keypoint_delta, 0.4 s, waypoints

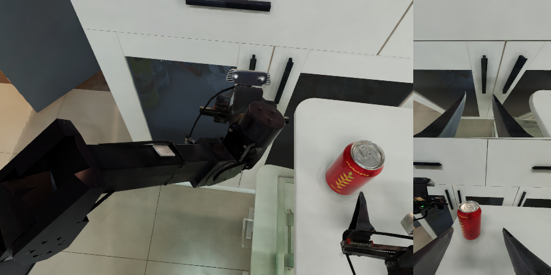R 282 461 141, 10 14 99, 100 -1 -10, 88. L 80 525 397, 11 32 94, 99 3 -13, 46. Camera 863, 0 87 49, 100 0 0

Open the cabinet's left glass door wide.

L515504515494500501503500499
